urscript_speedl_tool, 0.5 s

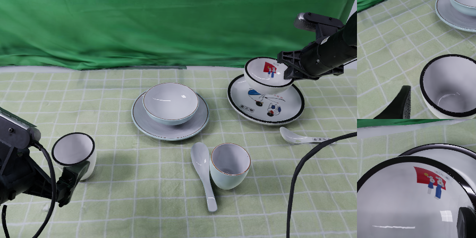R 271 414 546, -19 82 54, 98 22 2, 8. L -186 396 295, 32 51 80, 89 13 -44, 99. Camera 508, 2 72 69, 100 -3 0

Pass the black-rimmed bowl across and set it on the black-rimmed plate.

speedl(in_tool([-0.002, -0.002, 0.000, 0.00, 0.01, -0.01]), a=5) # right
rq_move(255) # right
speedl(in_tool([-0.008, -0.011, -0.003, 0.01, 0.01, -0.11]), a=5) # left
rq_move(0) # left
